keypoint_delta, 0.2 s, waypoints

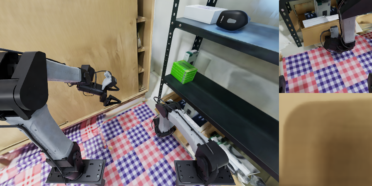R 281 850 482, 80 32 51, 52 5 -85, 60. L -124 443 432, 82 55 18, 22 -2 -97, 98. Camera 931, -1 70 71, 100 1 0

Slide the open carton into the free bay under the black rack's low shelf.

R518479526510486498506494486 L500500501502499494501499503
